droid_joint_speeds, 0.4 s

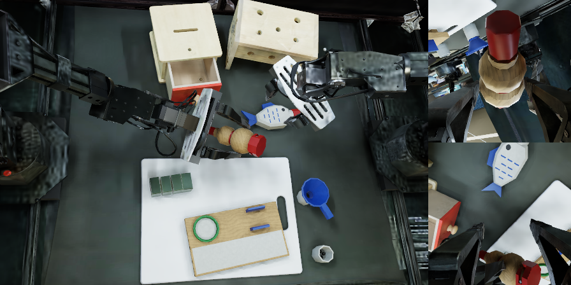R joints -6 4 11 -8 70 141, 64 -82 158, 14 6 -99, -80 -58 -15, 56. L joints 9 3 47 -148 31 2, -2 4 142, -16 -91 -37, 88 -30 37, 52. Camera -252 200 863, 32 -18 -93, -6 -98 17

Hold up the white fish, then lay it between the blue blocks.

[-0.09, 0.54, -0.40, 0.06, 0.31, 0.44, 0.12, -0.20, -0.26, 0.00, 0.23, -0.65, 0.25, 0.36]
